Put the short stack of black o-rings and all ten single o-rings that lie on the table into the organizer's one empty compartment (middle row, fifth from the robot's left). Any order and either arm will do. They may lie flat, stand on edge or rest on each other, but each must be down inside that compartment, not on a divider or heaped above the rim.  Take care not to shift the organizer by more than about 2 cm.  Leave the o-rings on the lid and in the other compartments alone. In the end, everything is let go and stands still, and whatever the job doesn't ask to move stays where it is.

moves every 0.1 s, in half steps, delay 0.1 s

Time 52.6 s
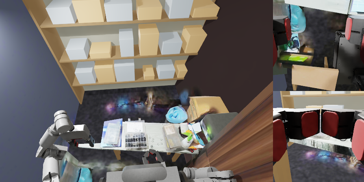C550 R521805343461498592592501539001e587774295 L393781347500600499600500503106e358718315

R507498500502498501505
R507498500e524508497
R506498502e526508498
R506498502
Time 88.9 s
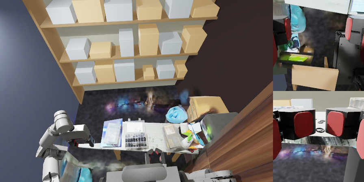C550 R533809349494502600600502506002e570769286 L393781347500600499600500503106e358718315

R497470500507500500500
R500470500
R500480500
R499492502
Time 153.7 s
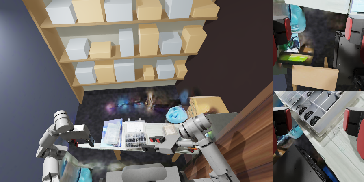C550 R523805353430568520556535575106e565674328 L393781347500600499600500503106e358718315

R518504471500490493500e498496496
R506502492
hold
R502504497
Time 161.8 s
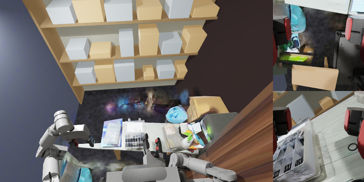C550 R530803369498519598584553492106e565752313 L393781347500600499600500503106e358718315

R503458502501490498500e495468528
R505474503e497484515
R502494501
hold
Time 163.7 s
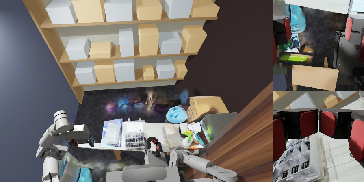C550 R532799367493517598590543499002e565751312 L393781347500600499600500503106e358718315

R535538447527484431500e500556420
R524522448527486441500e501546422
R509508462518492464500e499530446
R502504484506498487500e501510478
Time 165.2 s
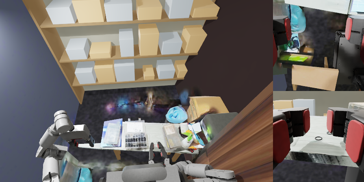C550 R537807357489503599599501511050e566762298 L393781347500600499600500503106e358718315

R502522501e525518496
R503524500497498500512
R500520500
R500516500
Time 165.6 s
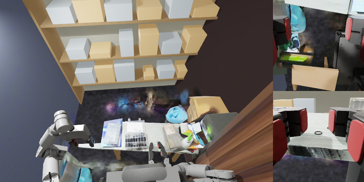C550 R538811358488503599599501512041e568764297 L393781347500600499600500503106e358718315

R500512500500500500516
R500510500e518514495
R500506500500500500462e517512497
R501504498500500500471
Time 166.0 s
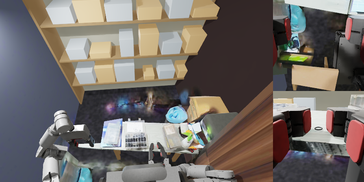C550 R537812358488503599599501512022e570765296 L393781347500600499600500503106e358718315

R500500500500500500500
R500500500
hold
hold
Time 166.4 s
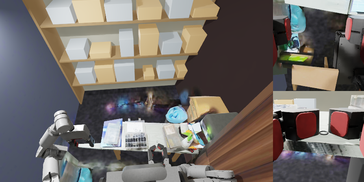C550 R537812358488502599599501512002e570765296 L393781347500600499600500503106e358718315

R500492500496502499500
R500484500496502499500
R500476503503502500500
R500474503507500500500
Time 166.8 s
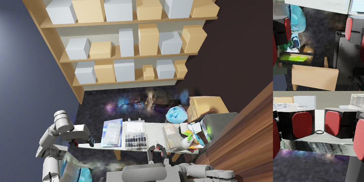C550 R537811357488505599599501512002e570765298 L393781347500600499600500503106e358718315

R500472503507500500500e515508503
R500472503507500500500e518510503
R499470502509500501500
R503472502509500501500
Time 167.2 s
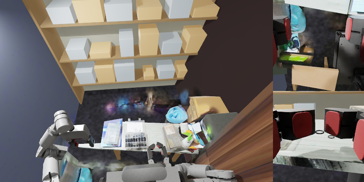C550 R537804359489498599599501511002e571765298 L393781347500600499600500503106e358718315

R500472503509500501500
R500476503506500502500
R502488501
Re510506500
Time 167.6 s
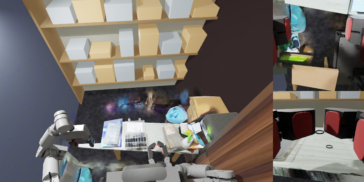C550 R538800359489494599599502511002e572766298 L393781347500600499600500503106e358718315

Re511508498
hold
hold
hold
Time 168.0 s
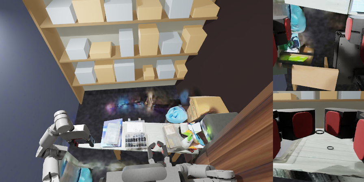C550 R537799359488493599599502512002e573766299 L393781347500600499600500503106e358718315

hold
R476504513498496499500e495492511
R417510545493484500500e480466542
R354514566486470500500e467438572
R317500562484460498500e460416582
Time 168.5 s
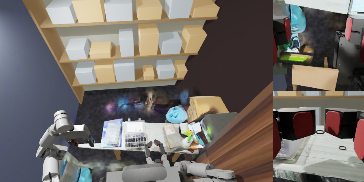C550 R527802364481498598598502519002e570762304 L393781347500600499600500503106e358718315

R323488539489460495500e462414571
R384490516495472494500e476442542
R451494504497488498500e490474518
R490498500
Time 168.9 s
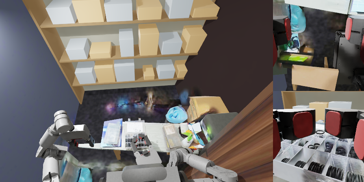C550 R497799372459504591591501541002e564748316 L393781347500600499600500503106e358718315

hold
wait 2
R499504502
R499508504
R499510504
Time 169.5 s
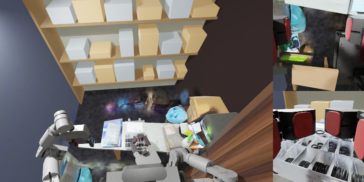C550 R496799372458505591591501542002e565748317 L393781347500600499600500503106e358718315

R500510503e528524502
R500508503e534526504
R500508503
R499506502
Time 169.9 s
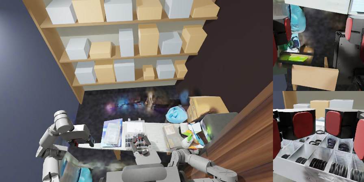C550 R496802373458505591591501542002e568751317 L393781347500600499600500503106e358718315

R499504502
R500504500e522518501
R500502500500500500535e526520501
R502502501500500500535
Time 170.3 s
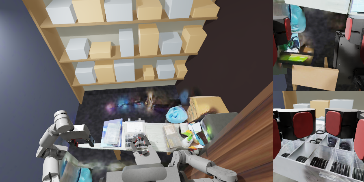C550 R496802373458505591591501542017e570753317 L393781347500600499600500503106e358718315

R502500501500500500508
hold
R500490500500500500465e517508504
R500480500500500500478e519506508
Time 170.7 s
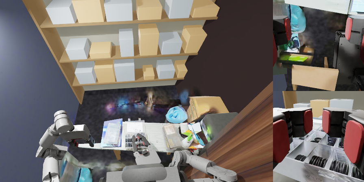C550 R496802373458505591591501542008e572754317 L393781347500600499600500503106e358718315

R500488500
hold
hold
hold
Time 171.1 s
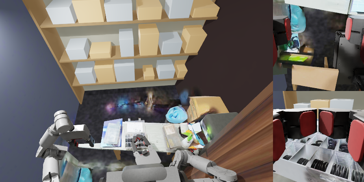C550 R496801373458506591591501542002e573755317 L393781347500600499600500503106e358718315

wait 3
R522496503499508504500e496504492
R576488510497530515500e484512474
R636476505497550525500e471520455
R665464481501560530500e463520445
R653460466506554523500e466516447
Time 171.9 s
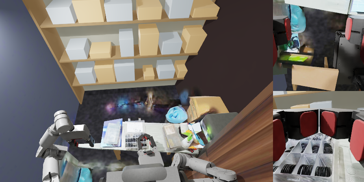C550 R521796373488502599598517512002e570757311 L393781347500600499600500503106e358718315

R601468468504534512500e479508468
R541486483502514504500e492502487
R508496496
hold
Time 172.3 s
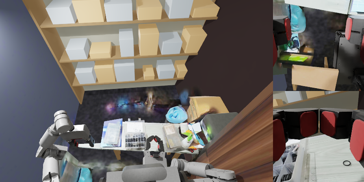C550 R534791369503499600597522497002e566759305 L393781347500600499600500503106e358718315

hold
hold
R511518495499502492500e500506490
R536556484494510474500e497516466
R557582471491516464500e494522449
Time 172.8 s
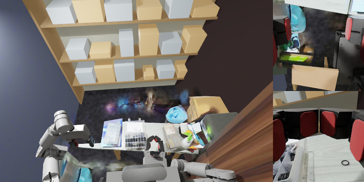C550 R537796368507500600599514493002e566760303 L393781347500600499600500503106e358718315

R550566474492514473500e494518457
R524530487496506488500e498508479
R504506498
hold
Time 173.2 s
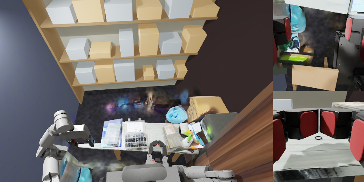C550 R543806364513504599599501487002e565763296 L393781347500600499600500503106e358718315

hold
hold
R503506502500500500540
R505514506498500499540
R505518503498500499514
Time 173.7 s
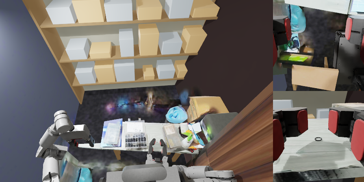C550 R543807364513504599599501487046e565763296 L393781347500600499600500503106e358718315

R503520502499500502505
R502522501
R500522500498500499510e516518484
R500520500e516518487
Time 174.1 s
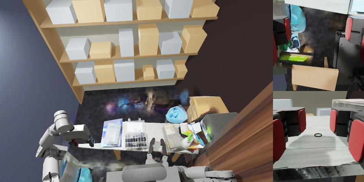C550 R543810366513503599599502487051e566764295 L393781347500600499600500503106e358718315

R496514499
R500514497499500502514
R501510498
R500506500500500500460
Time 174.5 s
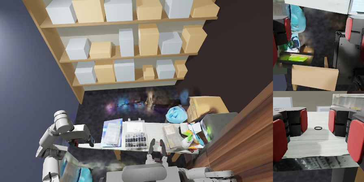C550 R544812366513504599599501487043e568766293 L393781347500600499600500503106e358718315

R500502500500500500472
hold
hold
hold
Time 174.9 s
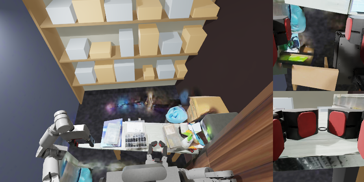C550 R543813366512503599599502488002e568766293 L393781347500600499600500503106e358718315

hold
R500492500
R500482500
R502474501e512504511
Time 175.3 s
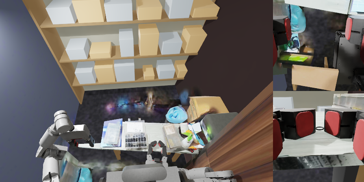C550 R543812365512505599599502488002e568766294 L393781347500600499600500503106e358718315

R500470503e514504512
R500470500503500500500
R500472500
R500470500
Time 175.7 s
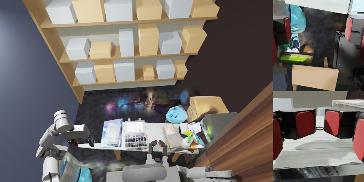C550 R543807365512504599599501488002e570766297 L393781347500600499600500503106e358718315

R500470500
R500482500e510504502
R502492501e510508497
hold
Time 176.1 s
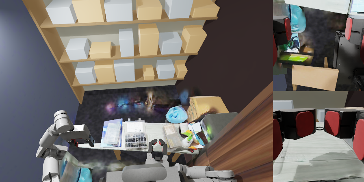C550 R543801366513503599599502487002e570765299 L393781347500600499600500503106e358718315

hold
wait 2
R474498509500494503500e494494505
R410492530501474508500e486476530
R345488540500452510500e480452557
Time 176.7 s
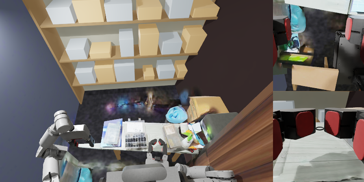C550 R536802368505504600600503495002e570762302 L393781347500600499600500503106e358718315

R309480535499440504500e472432571
R325488516498440496500e473426566
R363496504500448490500e478432555
R421502498501468491500e485456531
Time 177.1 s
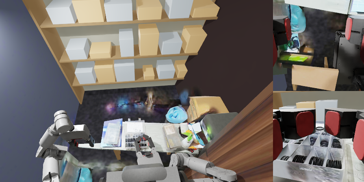C550 R503800372467505594594504533002e566752313 L393781347500600499600500503106e358718315

R472500502501488496500e495482511
R494500501
hold
hold
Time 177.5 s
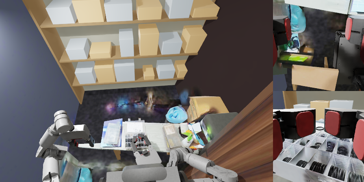C550 R496799372458505591591501542002e564747317 L393781347500600499600500503106e358718315

hold
R500506497
R501508496
R502510494
R501508496e527528497
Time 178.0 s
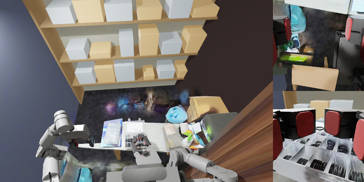C550 R497800372458505591591501542002e565748316 L393781347500600499600500503106e358718315

R501508496e533530499
R501508496
R499506494
R500506497
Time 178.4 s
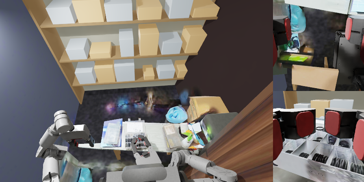C550 R496802370458505591591501542002e568752316 L393781347500600499600500503106e358718315

R500506500e522520496
R500502500500500500535e526522498
R500498497502500501535
R500500500500500500508
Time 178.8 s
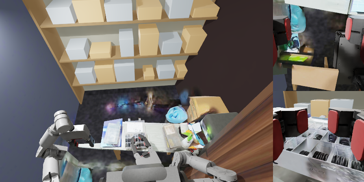C550 R496802370458505591591501542035e571754316 L393781347500600499600500503106e358718315

hold
R500490500500500500465e515508503
R502482501500500500478e520508507
R500488500
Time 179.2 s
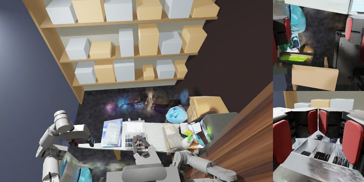C550 R496801370458505591591501542002e573755316 L393781347500600499600500503106e358718315

hold
R500500500500500500505
hold
hold
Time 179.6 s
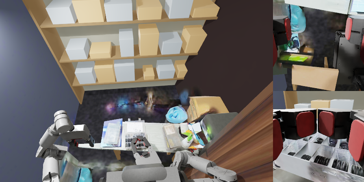C550 R496800370458505591591501542002e574756315 L393781347500600499600500503106e358718315

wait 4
R520498499503508502500e494510484
R571488493507528507500e481528450
R624472477512546514500e468540417
R651450449518554515500e462540395
R643438432521550512500e465530400
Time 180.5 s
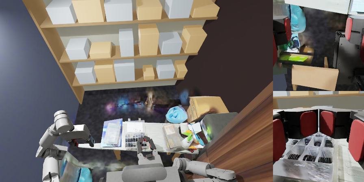C550 R515796367481496598598505519002e570761305 L393781347500600499600500503106e358718315

R595452442514534508500e476516429
R536482474505514503500e491506471
R507498493
hold
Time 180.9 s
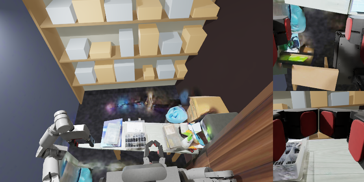C550 R532789358502488599600509500002e566765292 L393781347500600499600500503106e358718315

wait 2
R501504498e500500497
R506512492498500499500e500502493
R514526483496500495500e501504488
R524538476496498495500e503506482
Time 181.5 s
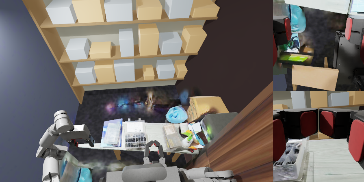C550 R533791357501488599600508500002e566765291 L393781347500600499600500503106e358718315

R533546467493498495500e502508477
R543548464495500494500e502508472
R550546460496500492500e504508466
R556540459497500493500e504508466
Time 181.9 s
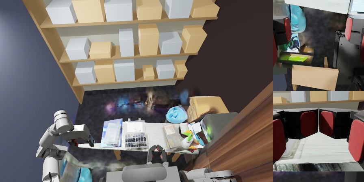C550 R539799350500492600600505501002e566766286 L393781347500600499600500503106e358718315

R562534460499502494500e506508463
R566526461500502493500e506508463
R566516466502502494500e508508464
R565506470505502496500e508506464
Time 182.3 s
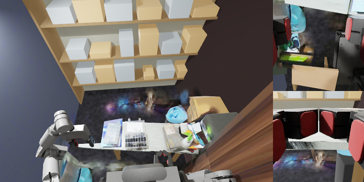C550 R552806342500492600600501500002e567768279 L393781347500600499600500503106e358718315

R563498473507502497500e508506464
R556492476508500499500e507506469
R548488480508500499500e508504471
R540488484506502499500e505502479
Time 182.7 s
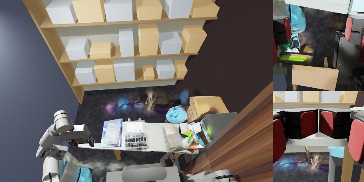C550 R564805337501487599600500499002e569769273 L393781347500600499600500503106e358718315

R527490490504502501500e505502486
R516494494e504502491
R507498497e501500496
hold
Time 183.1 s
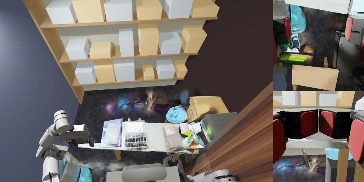C550 R569804335502485599600500498002e570770270 L393781347500600499600500503106e358718315

hold
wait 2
R505502503e502500504
R518508510496500499500e498500516
R533514519490502500500e494496533
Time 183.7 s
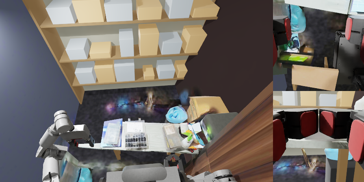C550 R571805335501487599600500499002e569769272 L393781347500600499600500503106e358718315

R550514526487504501500e492492543
R558510529487506501500e491490547
R563504529487506501500e492488550
R562496527486506502500e490486552
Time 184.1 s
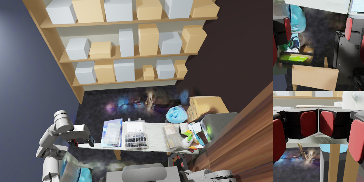C550 R581808340504495600600500496002e568768279 L393781347500600499600500503106e358718315

R555490522489508502500e489484546
R540488516493506503500e491486533
R525490510496504502500e495492521
R509494504e498496510
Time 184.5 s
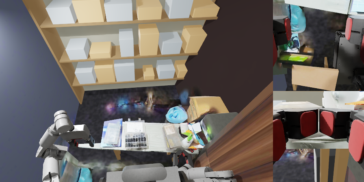C550 R591806344508503600600501492002e567766287 L393781347500600499600500503106e358718315

hold
hold
hold
hold
R502508504500500500540
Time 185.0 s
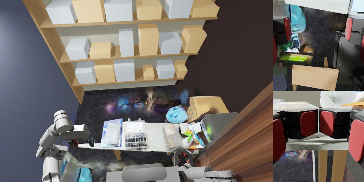C550 R592806344509503600600501491002e566765288 L393781347500600499600500503106e358718315

R504514508498500499540
R504520505498500499515
R503522502500500500506
R502522501
